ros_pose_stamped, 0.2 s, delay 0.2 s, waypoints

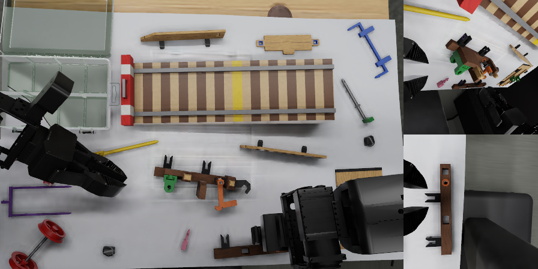R 152 -186 51, -24 -2 -97, -6 100 -1, 25. L 251 89 58, -45 -79 -42, -62 -7 78, 17. Camera 295 -1 699, 7 -10 -99, -1 -100 9
right_pose: {position: {x: 0.1521, y: -0.1861, z: 0.0514}, orientation: {x: 0.028, y: -0.992, z: 0.008, w: 0.123}}
right_gripper: {position: 0.0247}
left_pose: {position: {x: 0.2515, y: 0.0891, z: 0.0580}, orientation: {x: 0.730, y: -0.420, z: 0.003, w: 0.539}}
left_gripper: {position: 0.0169}

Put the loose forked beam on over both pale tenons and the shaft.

right_pose: {position: {x: 0.1481, y: -0.1860, z: 0.0334}, orientation: {x: 0.028, y: -0.992, z: 0.006, w: 0.123}}
right_gripper: {position: 0.0254}
left_pose: {position: {x: 0.2515, y: 0.0889, z: 0.0573}, orientation: {x: 0.731, y: -0.420, z: 0.003, w: 0.538}}
left_gripper: {position: 0.0171}
